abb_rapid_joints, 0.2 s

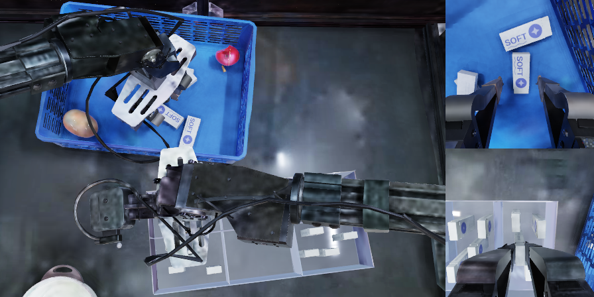R joints -8 28 -10 2 63 -15, 64 35 84, -1 14 -99, 99 11 1, 7. L joints 33 29 -3 -1 63 -113, 245 64 44, 0 -1 -100, -82 57 0, 39. Camera 1 0 729, 24 -4 -97, -1 -100 4
T_ROB_R: MoveAbsJ [-8.4,27.6,-9.9,1.8,63.4,-14.8], vmax, fine, tool0;
T_ROB_R: g_MoveTo 7.5;
T_ROB_L: MoveAbsJ [32.7,29.5,-3.0,-0.6,62.9,-113.3], vmax, fine, tool0;
T_ROB_L: g_MoveTo 39.4;

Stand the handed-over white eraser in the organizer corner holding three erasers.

T_ROB_R: MoveAbsJ [-8.4,28.5,-7.8,1.9,61.0,-15.3], vmax, fine, tool0;
T_ROB_R: g_MoveTo 0.0;
T_ROB_L: MoveAbsJ [32.7,31.3,-1.5,-0.8,59.6,-113.9], vmax, fine, tool0;
T_ROB_L: g_MoveTo 40.5;
